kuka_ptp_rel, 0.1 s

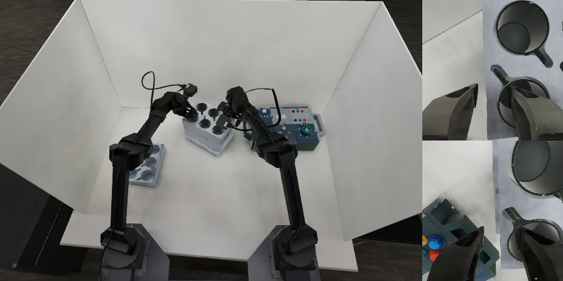R joints 18 47 -40 -2 82 -126, 531 -110 153, 1 0 -100, 56 83 1, 36. L joints -16 41 -28 -8 58 21, 576 99 151, 27 -20 -94, -57 -82 1, 36. Camera -104 -24 1030, 53 2 -85, 0 -100 -2

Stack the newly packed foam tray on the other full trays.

R: PTP_REL {A1 -0.11, A2 -0.19, A3 -0.32, A4 0.01, A5 0.44, A6 -0.13}
R: GRIP(35.9)
L: PTP_REL {A1 0.00, A2 -0.16, A3 -0.47, A4 0.04, A5 0.56, A6 -0.09}
L: GRIP(36.1)
